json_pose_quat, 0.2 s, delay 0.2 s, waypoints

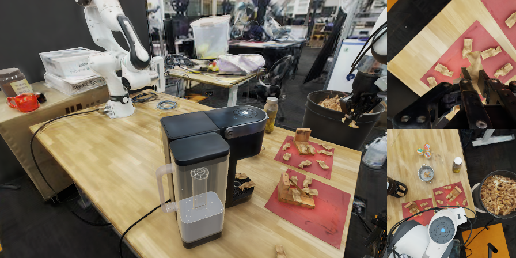R 399 -195 222, 2 -3 -100, 50 86 -1, 16. Camera 264 598 542, 69 -52 -50, -61 -79 -2
{"arm": {"position": [0.399, -0.195, 0.222], "rotation": [0.015, 0.261, 0.965, -0.009], "gripper": 0.016}}

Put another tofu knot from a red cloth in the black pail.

{"arm": {"position": [0.460, -0.336, 0.234], "rotation": [-0.002, 0.405, 0.914, 0.000], "gripper": 0.000}}
